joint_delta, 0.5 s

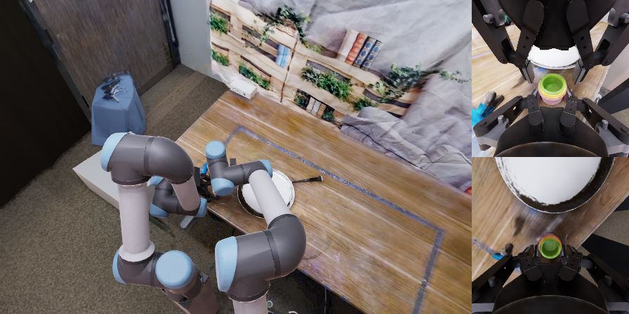R joints -134 -51 79 -119 -90 99, 392 360 68, 0 0 -100, -79 -62 0, 72. L joints -154 -56 143 -192 -143 70, 384 370 26, 51 -64 -57, -78 -62 0, 52. Camera -93 -58 1262, 46 31 -83, 56 -83 0

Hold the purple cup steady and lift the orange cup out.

R500506503494500499500 L500500500500500500460
